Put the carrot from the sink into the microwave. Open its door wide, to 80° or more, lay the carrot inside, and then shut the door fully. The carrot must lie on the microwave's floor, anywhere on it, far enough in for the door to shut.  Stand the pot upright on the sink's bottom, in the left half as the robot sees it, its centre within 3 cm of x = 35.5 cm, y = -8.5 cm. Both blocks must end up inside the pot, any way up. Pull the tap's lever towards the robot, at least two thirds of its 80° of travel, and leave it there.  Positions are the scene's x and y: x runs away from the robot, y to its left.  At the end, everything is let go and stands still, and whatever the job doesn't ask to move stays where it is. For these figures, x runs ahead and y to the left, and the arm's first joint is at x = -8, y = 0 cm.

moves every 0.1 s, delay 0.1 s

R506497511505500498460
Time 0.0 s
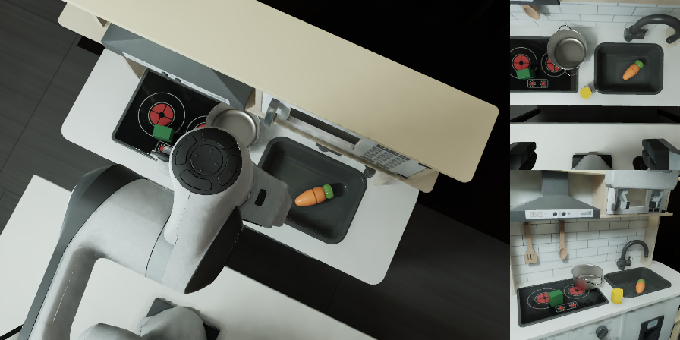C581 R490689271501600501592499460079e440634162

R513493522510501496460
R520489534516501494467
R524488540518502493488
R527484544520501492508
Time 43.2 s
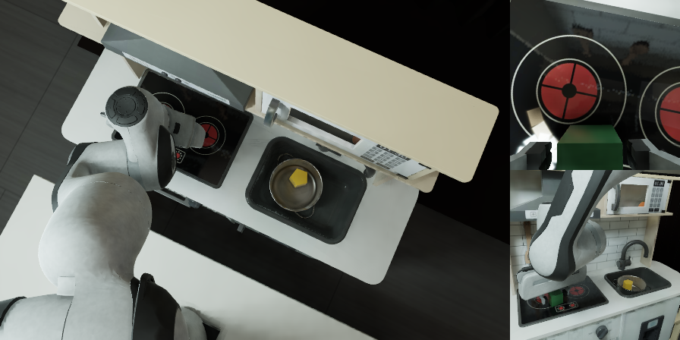C581 R450760312502600509598500479056e456630225

hold
hold
R501499500500500499495
R501499500500500500495
R500500500500500500491
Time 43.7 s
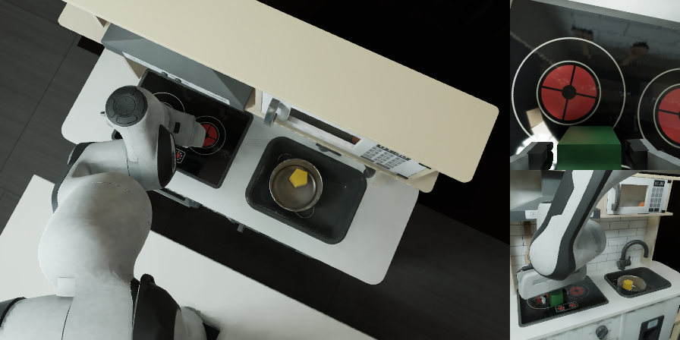C581 R450760312502600509598500479050e456630224

R500500500500500500491
R500500500500500500491
R500500500500500500491
R500500500500500500495
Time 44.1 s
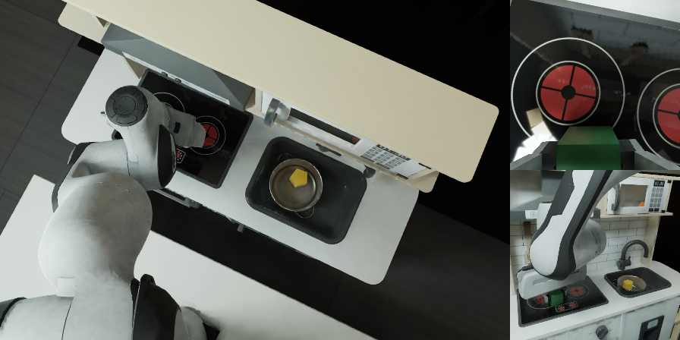C581 R450760312502600509598500479038e456630224

R500500500500500500495
R510492496500501501495
R520484493501503502506
R539485485502505503500
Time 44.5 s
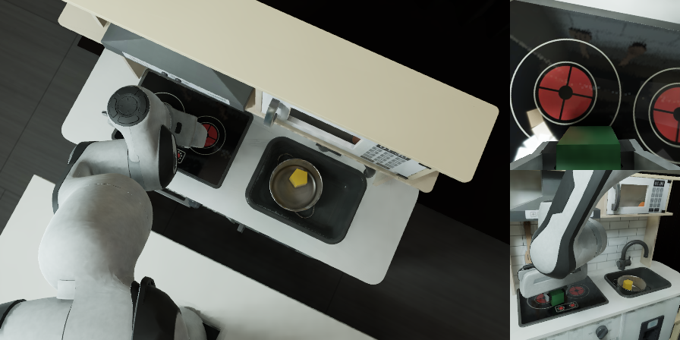C581 R453758311501600509597501477038e456629223

R549494479503506504500
R556499475503508502500
R557494475504509500500
R554492474503510498500
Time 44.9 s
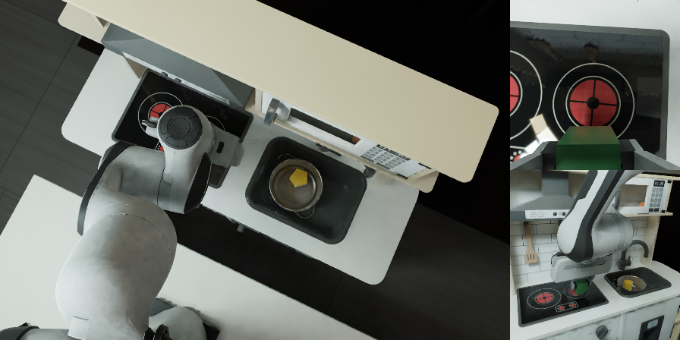C581 R473754303499599513594505466038e458627214

R555494473503510498500
R556501473502510497500
R556505473501511496500
R551511475500510497500
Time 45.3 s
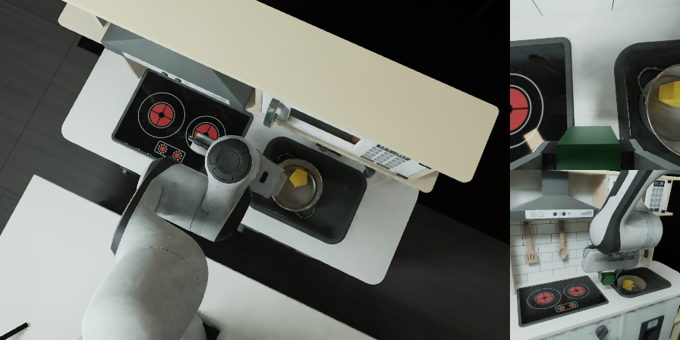C581 R496753292504599516588504452038e461626207

R547514477499509497500
R539515483500506498500
R534512485500505498500
R526509489500504499500
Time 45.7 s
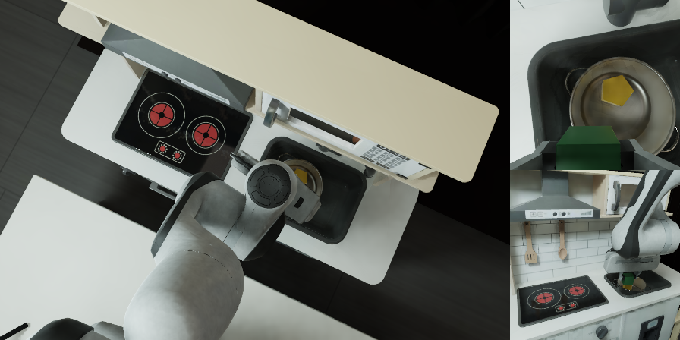C581 R515758283509599514581501441038e466627210

R522507491500504499500
R513504496
R504502499
hold
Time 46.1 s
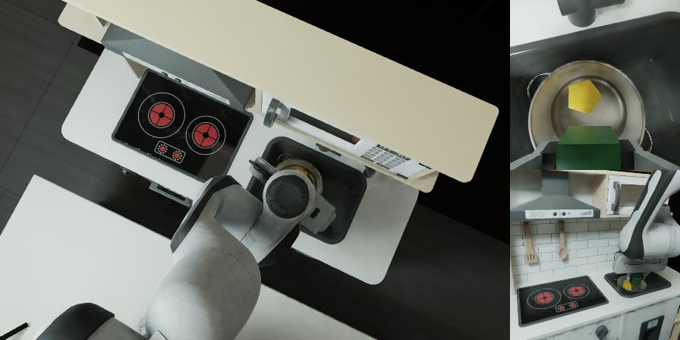C581 R522760279511598514578500438038e469628213

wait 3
R500512502
R501523503
R502531504
R502529505
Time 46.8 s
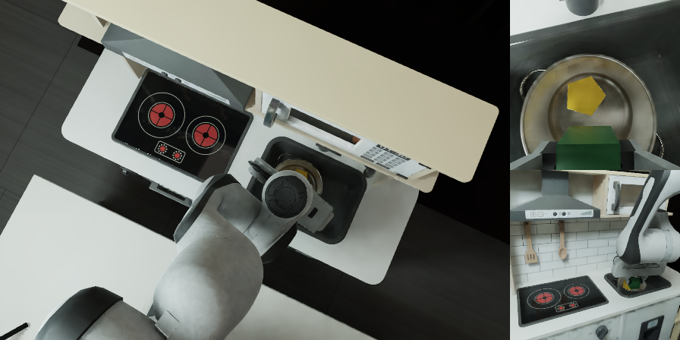C581 R521766280511598514578500438038e471629218

R501519503
R501514501
R501506500
R501502500
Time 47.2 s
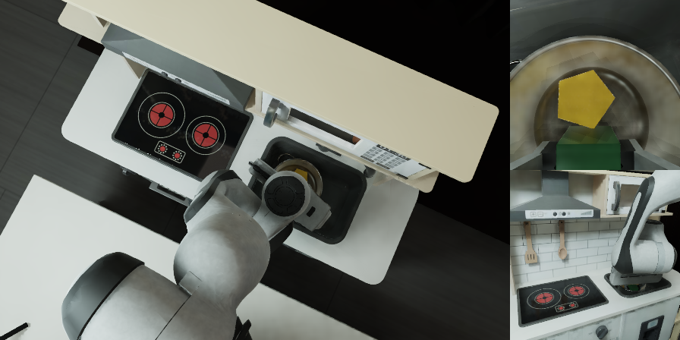C581 R522773281511598514578500438038e476633226

hold
hold
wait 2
R500500500500499500514
R500500500500499500509
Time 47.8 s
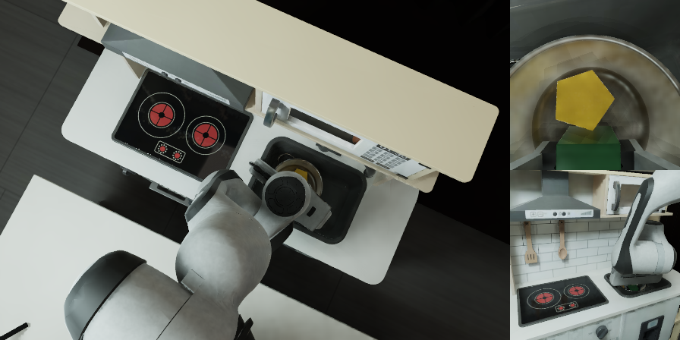C581 R522773281511598514579500438039e476633226

R500500500500500500506
hold
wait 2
R501485501501499500500
R502470503503499501500
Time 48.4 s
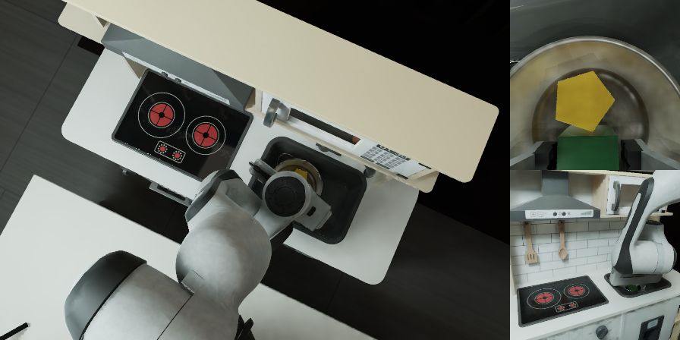C581 R522773281511598514579500439046e475633225

R504455504507498502500
R506453505511497503500
R507462506514498503500
R507469507515499503500
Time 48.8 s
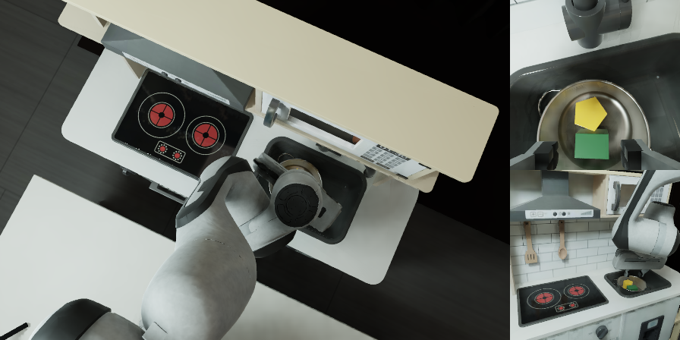C581 R524756283509596526580509441046e468628213

R509481505515501502500
R510488504514503501500
R511495504514504500500
R512497505513504499500
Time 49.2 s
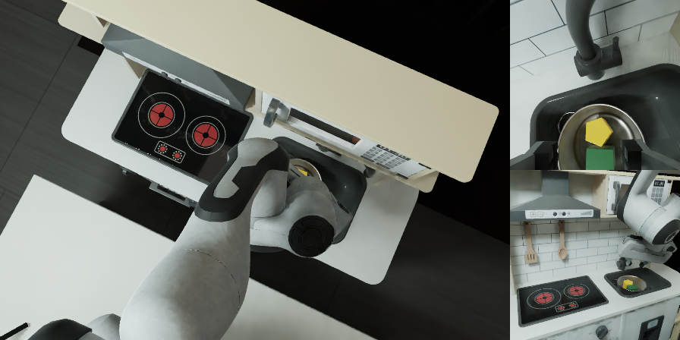C581 R528748285507589545578523442046e465626210

R515500506514505498500
R518502506515506497500
R522503508517508496500
R526503509519509495500
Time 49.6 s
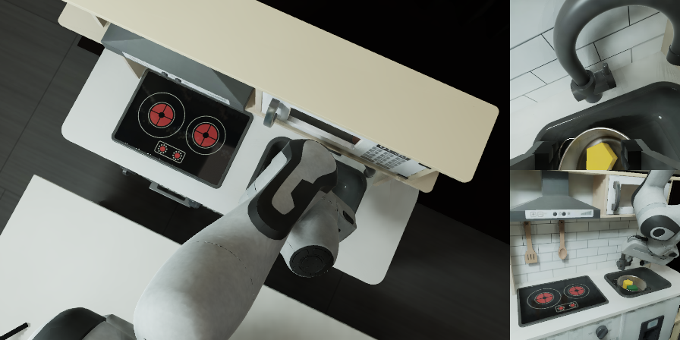C581 R533748288514578561573534441046e468627212

R528503511519509494500
R527503512518510494500
R523504511514509494500
R519503509511508494500
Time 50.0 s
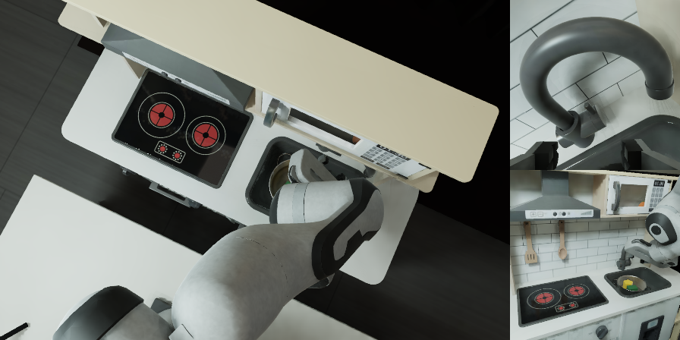C581 R544748292528558577568544441046e474629216

R514503506508506495500
R512503505507506496500
R507503503503503498500
R503502501
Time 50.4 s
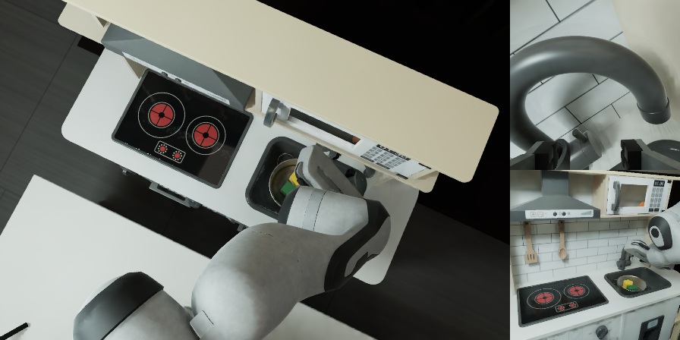C581 R549749295538547580565547441046e478631219

hold
hold
hold
hold
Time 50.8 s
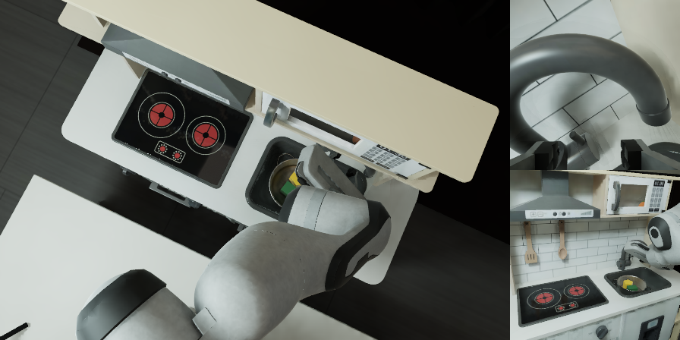C581 R549750295538547580566547441046e478631219

R503502504
R505504508
R506508512
R505510513
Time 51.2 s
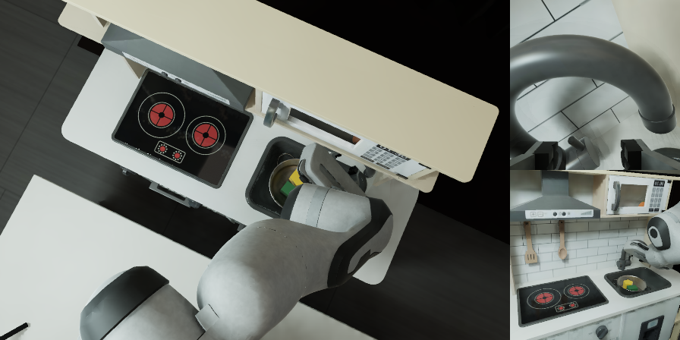C581 R550750297538547580566547441046e479632221

R505508511
R506506509
R505505504
R504505501
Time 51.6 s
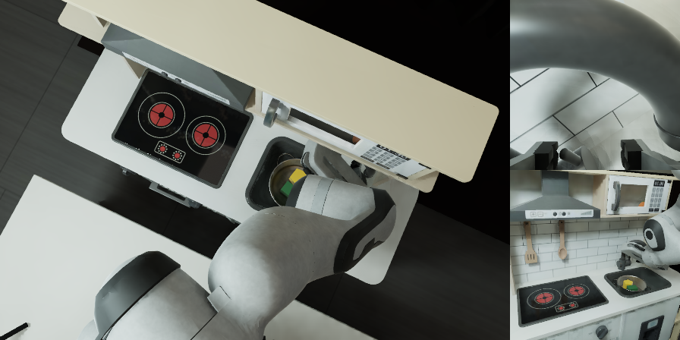C581 R552753300538547580565547441046e482634224

R501504495498498495500
R499503491496495490500
R497505487494493487500
R497507486493493486500
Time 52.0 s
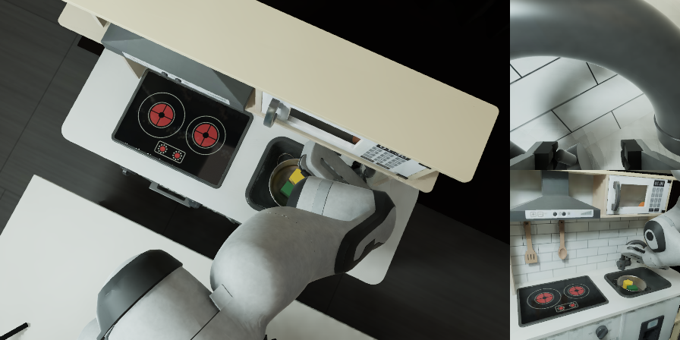C581 R552754299538547580573538443047e482635225

R499509489494493487500
R500509492494493488500
R500510494497496492500
R501510496
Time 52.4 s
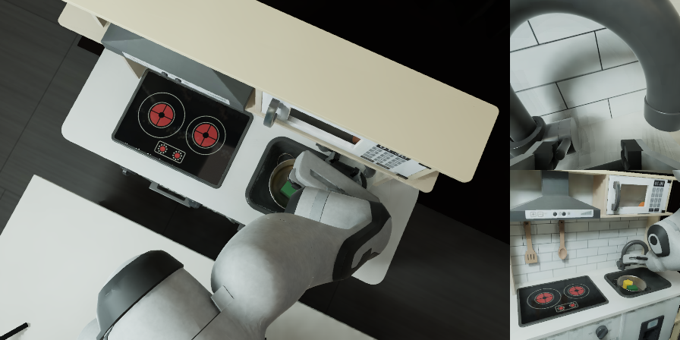C581 R551757295538547580583520449047e482635224

R502507498
R502503499
R503500500
R503500500
